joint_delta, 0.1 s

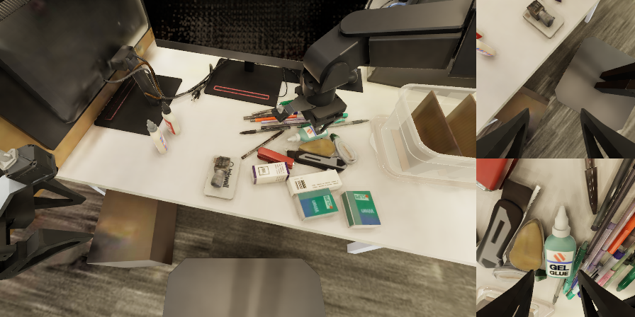R joints -83 28 107 -80 -63 53 68, 556 -162 54, 0 -19 -98, 94 34 -6, 48. L joints -38 -68 27 145 72 -19 -68, 292 243 171, 24 -43 -87, -87 -50 0, 56. Torso joints 100. Base. Camera 219 26 461, 50 0 -87, 0 -100 0

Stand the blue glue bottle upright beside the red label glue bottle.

R500497501502511498498501 L500500500500500500500501 B500500500
